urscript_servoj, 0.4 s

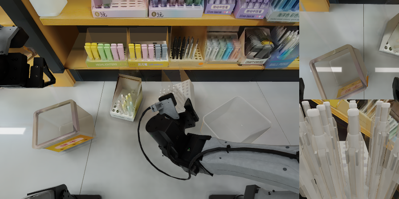R joints 58 89 37 14 66 -2, 304 -85 132, 94 -23 -25, -4 -80 60, 76. L joints 14 76 98 -84 7 10, 273 320 299, 47 0 -88, 2 -100 1, 98. Camera 25 20 581, 56 0 -83, 0 -100 0
servoj([1.0069, 1.5579, 0.6426, 0.2388, 1.1588, -0.0357]) # right
rq_move(59) # right
servoj([0.2357, 1.3345, 1.7022, -1.4624, 0.1135, 0.1819]) # left
rq_move(0) # left

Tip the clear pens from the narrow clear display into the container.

servoj([0.9987, 1.5219, 0.6788, 0.2227, 1.2086, -0.0240]) # right
rq_move(166) # right
